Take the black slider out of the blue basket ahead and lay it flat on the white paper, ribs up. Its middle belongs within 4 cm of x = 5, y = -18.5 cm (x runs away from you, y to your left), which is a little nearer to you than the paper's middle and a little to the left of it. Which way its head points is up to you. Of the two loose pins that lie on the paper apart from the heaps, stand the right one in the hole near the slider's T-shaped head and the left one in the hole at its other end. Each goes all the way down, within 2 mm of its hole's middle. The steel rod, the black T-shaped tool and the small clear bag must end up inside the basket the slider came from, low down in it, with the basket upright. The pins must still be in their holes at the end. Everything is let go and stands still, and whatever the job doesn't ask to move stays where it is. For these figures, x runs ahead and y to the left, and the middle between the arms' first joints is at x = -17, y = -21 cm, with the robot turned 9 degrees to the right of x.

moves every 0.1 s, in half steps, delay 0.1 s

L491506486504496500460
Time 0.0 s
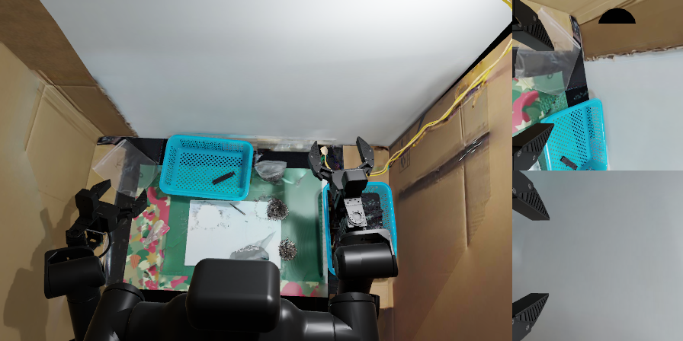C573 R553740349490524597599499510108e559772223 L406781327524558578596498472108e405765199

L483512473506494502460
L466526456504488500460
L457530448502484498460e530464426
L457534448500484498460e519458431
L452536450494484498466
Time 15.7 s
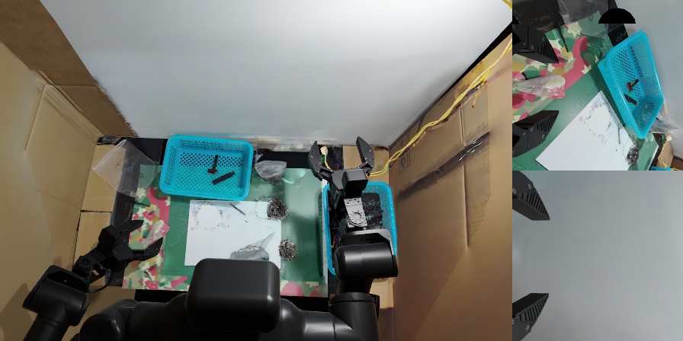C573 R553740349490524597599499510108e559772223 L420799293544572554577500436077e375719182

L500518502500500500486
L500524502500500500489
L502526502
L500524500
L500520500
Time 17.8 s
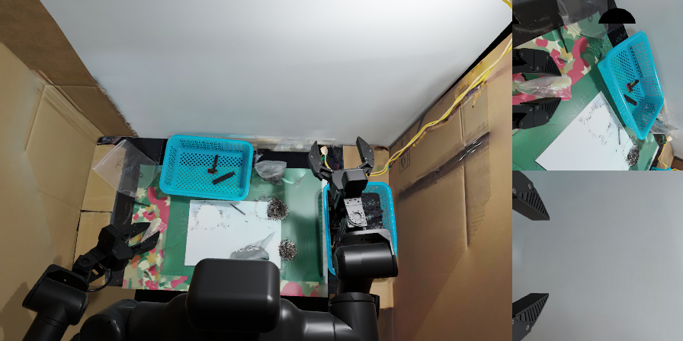C573 R553740349490524597599499510108e559772223 L420799293544572554577501436035e375720182

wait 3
L502492508502496496490
L503486520506490496490
L504474542512482491490
L511464554513476487490
L515454565515474483490
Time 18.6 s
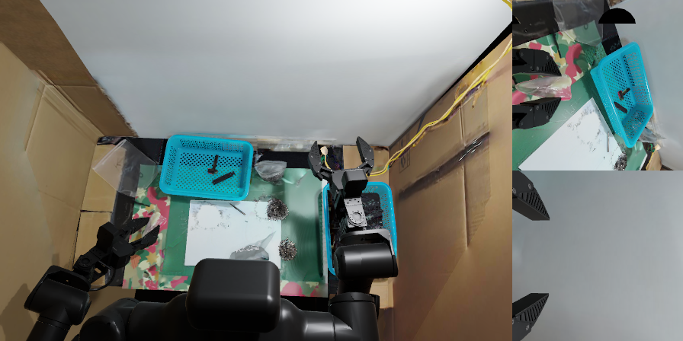C573 R553740349490524597599499510108e559772223 L420795299542567561583499444035e377723181

L522446573515476479490
L532442579511480475490
L542440582509484474490
L544452576505490482490
L543468566502496490490
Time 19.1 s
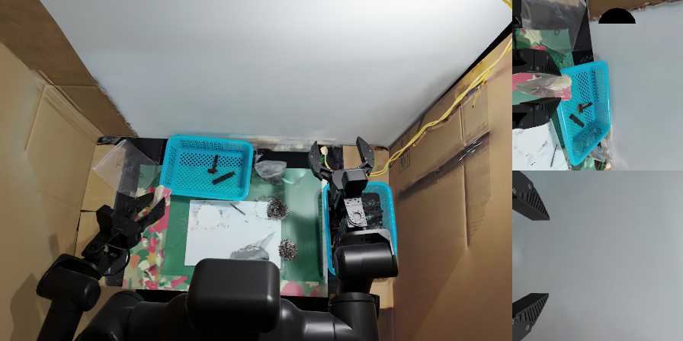C573 R553740349490524597599499510108e559772223 L428783317540554574591486461035e380738188

L541476560500498492490
L541492560496498500490
L541506562492500508490
L539506554492502508490
L535516554491500516490e501538608
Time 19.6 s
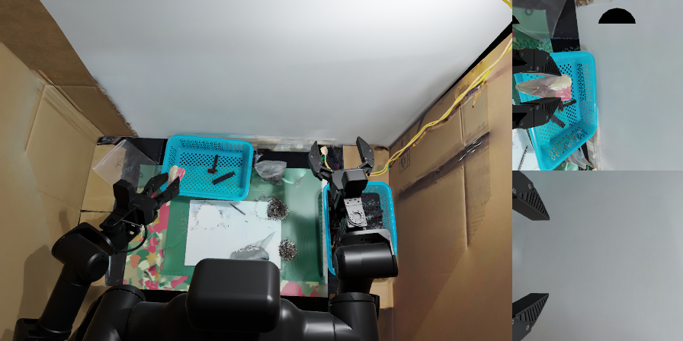C573 R553740349490524597599499510108e559772223 L438781331539557572592483464035e377749209

L533530554489498523490e514540621
L530520545493500518490
L524532537493500516490
L520546533493500518490
L517538523495500512490
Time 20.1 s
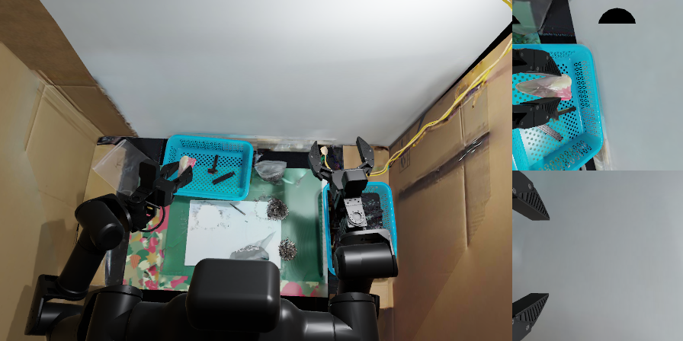C573 R553740349490524597599499510108e559772223 L444789342527569567594496466035e379756231

L509534514498500506490
L502540508
L504540502
L502534500496500502490
L500524500
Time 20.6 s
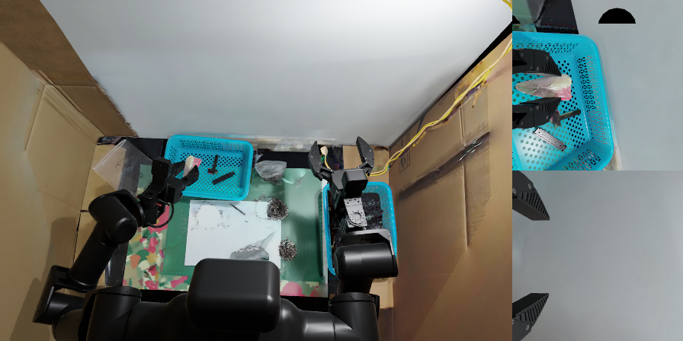C573 R553740349490524597599499510108e559772223 L446799345524571566594499466035e382759236

L498518502
L498516502
L498518500
L498516500
L498516500
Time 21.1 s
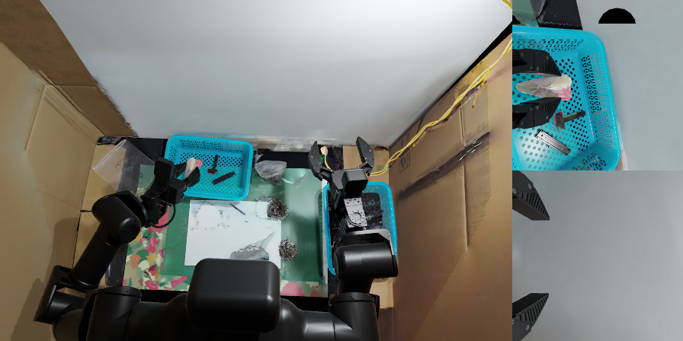C573 R553740349490524597599499510108e559772223 L446803345524572566594500466035e382759235

L498514500
L498510498
L496508500
L496506500500500502514
L496504500500500502514
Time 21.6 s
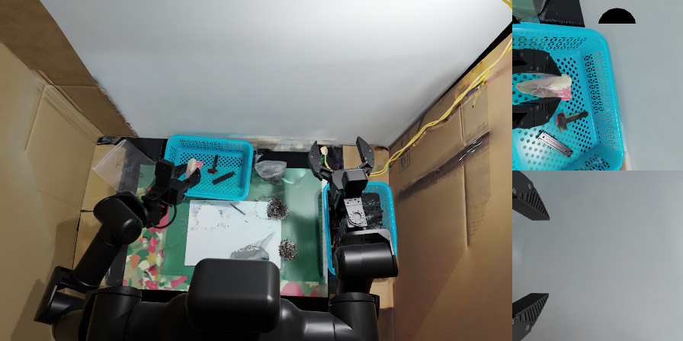C573 R553740349490524597599499510108e559772223 L446805345524572565594500466035e382759235

L498502500500500500513
L496500502500500500506
L496502502
L496500502
L496500502
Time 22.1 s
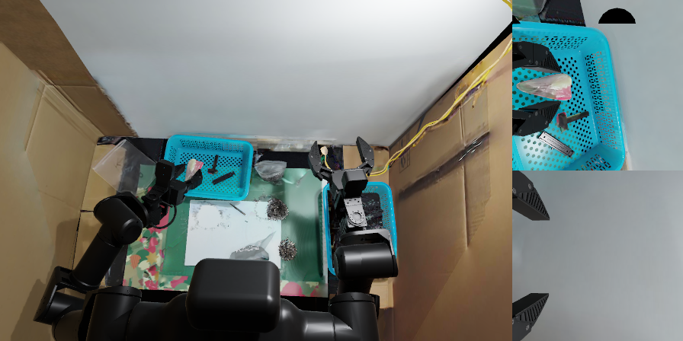C573 R553740349490524597599499510108e559772223 L446805345524572565594499466048e382759235

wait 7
L500486500
L500472500
L502446502
L506428502500502502500
L518434503498512504480
L528446503498520504480
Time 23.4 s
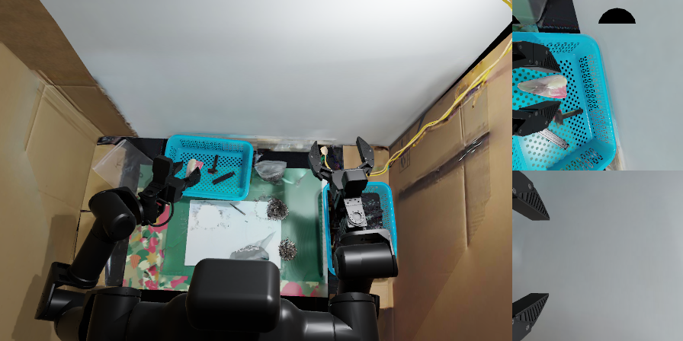C573 R553740349490524597599499510108e559772223 L447796344524574563593500464046e383758240

L538472500494526508484
L548492496490532510494
L554498495488536511500e488452589
L552498495489536513500e490444591
L550500496489536513500
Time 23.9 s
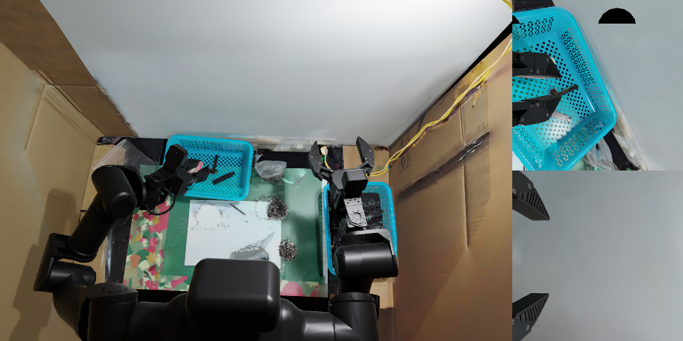C573 R553740349490524597599499510108e559772223 L458791343534580550581503441029e382752257

L554498493487536513500
L550498496489534513500
L546496496490530508500e511444568
L534500494492522506500e503446552
L522502497494518508500
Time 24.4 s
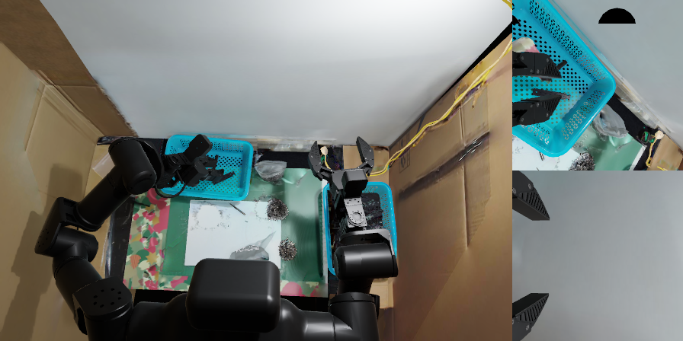C573 R553740349490524597599499510108e559772223 L470791341538587530560502420029e386741276

L520502497496516506500
L522500497496514504500
L518500497496510504500e503462526
L516500497496508504500e499458526
L504502502498506504500
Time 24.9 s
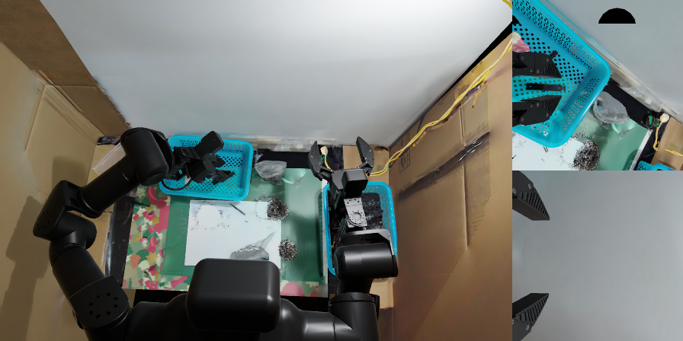C573 R553740349490524597599499510108e559772223 L475791340538590522550500413029e388733284

L506502498498508502500
L510502498498508504500
L510502498498506504500
L508502496e501474512
Le494478506
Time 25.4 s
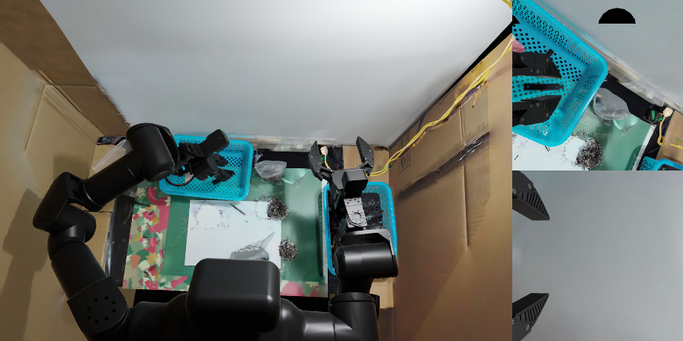C573 R553740349490524597599499510108e559772223 L477791340537591519545500411029e389728287

L496502502
hold
hold
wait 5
L500514500500500500495
L500530500500500500495
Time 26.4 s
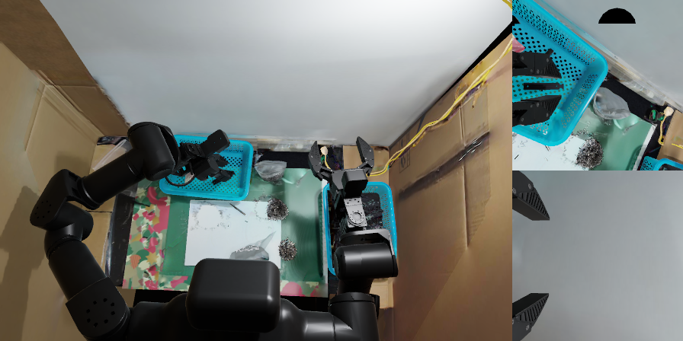C573 R553740349490524597599499510108e559772223 L477791340536591519545501411028e389726288

L500554498
L498568498
L498558494
L498542494
L498524498
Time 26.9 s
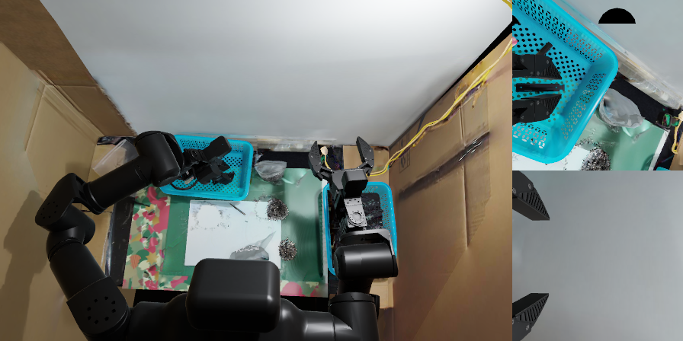C573 R553740349490524597599499510108e559772223 L477803341536591519545501411025e389729286

L500518496
L500508498498500498476
L500504498498500500476e496492502
L498502500500500500484
L498502500500500500487
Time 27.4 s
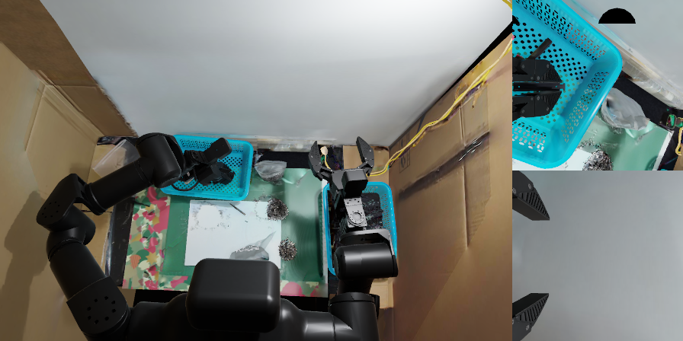C573 R553740349490524597599499510108e559772223 L478806340537591518545500411014e389730286

L496502500500500500487
L496502500500500500487
L496486500
L496470500
L500440502
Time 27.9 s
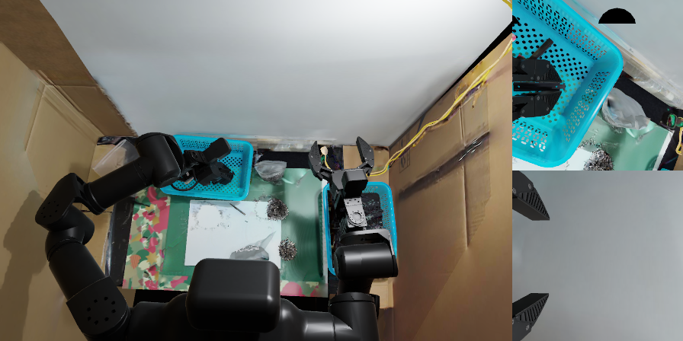C573 R553740349490524597599499510108e559772223 L477804340536591518545499411014e389729286

L500420504
L500428508
L500448508
L500474502
L502488502e498486504
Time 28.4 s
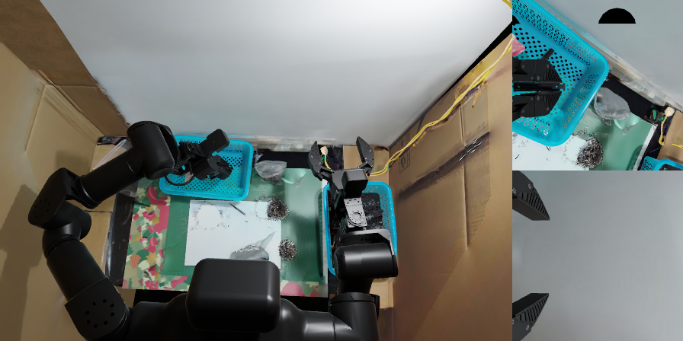C573 R553740349490524597599499510108e559772223 L477790340536591518545500411014e388724288

Le498490502
hold
hold
hold
L498500496500506500490
L502498490500512500490
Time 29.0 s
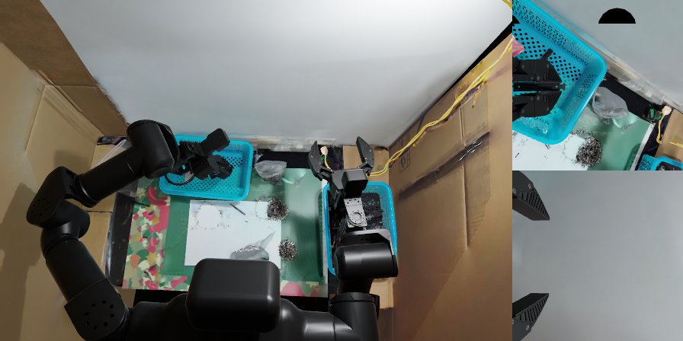C573 R553740349490524597599499510108e559772223 L477790340537591518544500410014e388722289

L505496476498522502490
L506496468498532502490
L506496464498538502490
L504498458498540502490
L502498456498540504490
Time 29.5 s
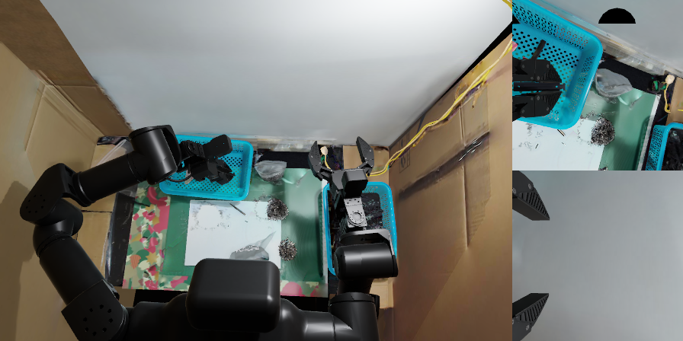C573 R553740349490524597599499510108e559772223 L479789333539592507520499402014e386717289

L498500456498540504490
L496500456498540504490
L494502456498538504490
L494502454498540504490
L494504454498540504490
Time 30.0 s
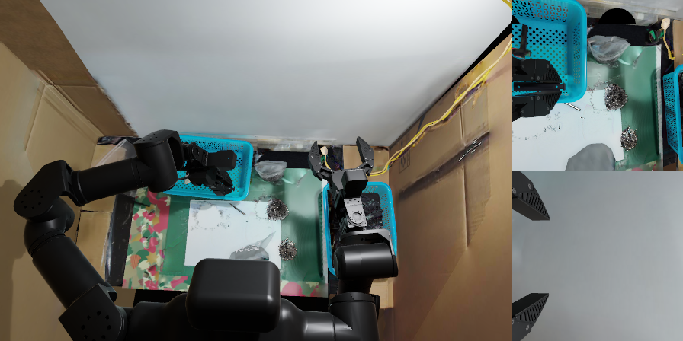C573 R553740349490524597599499510108e559772223 L478788323536593492484497401014e385710290

L492504452498540502490
L492504452500540502490
L488506453500538504490
L488508451498538504490
L490508450498540504490e502510500
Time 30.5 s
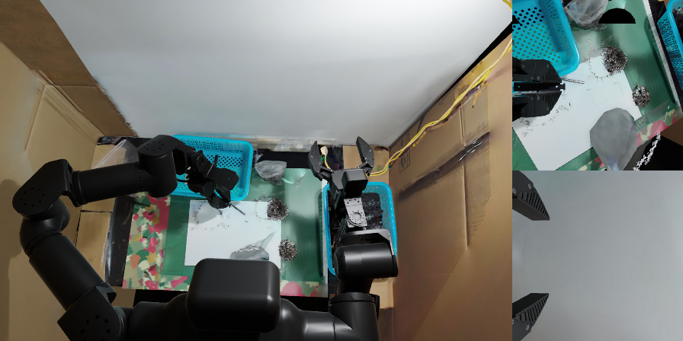C573 R553740349490524597599499510108e559772223 L476789311528594480451496413014e385708290

L490508450498540502490e504512502
L495508448498540500490
L492512450498540502490
L492512452498540500490
L492512454496540500490
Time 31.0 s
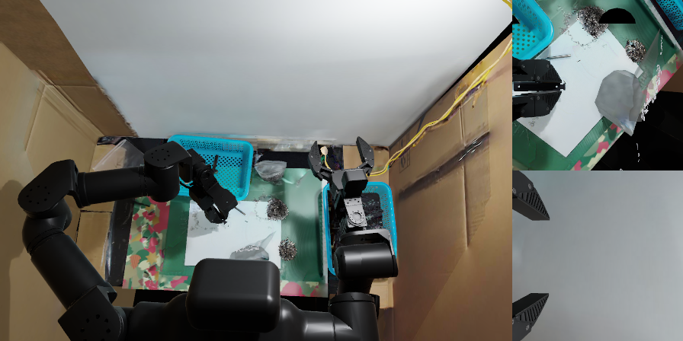C573 R553740349490524597599499510108e559772223 L473792300518594471423495436014e386709291

L492512454496540500490
L492514454496540500490e512522505
L492516454496540498490e512524505
L498514456496538496490
L496516458496538496490
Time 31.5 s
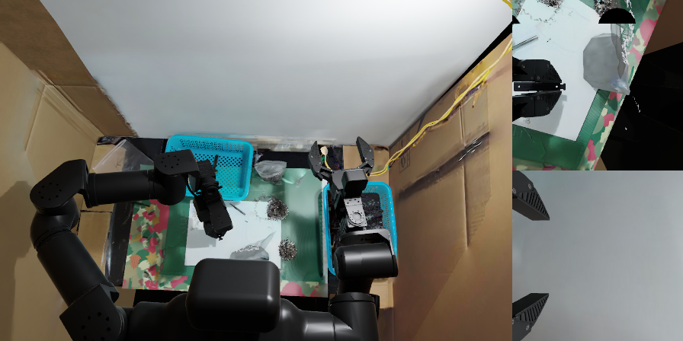C573 R553740349490524597599499510108e559772223 L471795289507593464405494468014e390712292

L496516458496540494490
L498518458496540494490
L498518458496538496490
L498524466496530496490
L499526476498520498490e516528501
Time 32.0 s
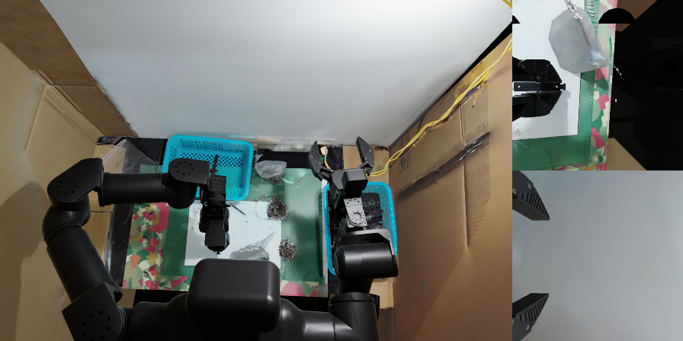C573 R553740349490524597599499510108e559772223 L471799279498592461400499502014e395716295

L499524484498514498490e512526499
L501512488498510498490
L502512496
L500514496
L500514496
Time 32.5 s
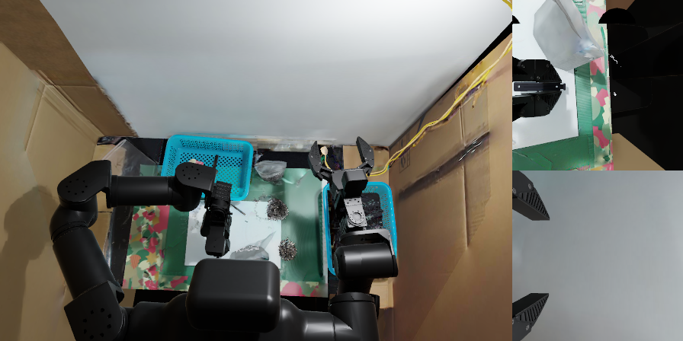C573 R553740349490524597599499510108e559772223 L470803276496592460401500511014e398719295

L500514496498502500490
L502514496
L500510496
L500506498
L500506498
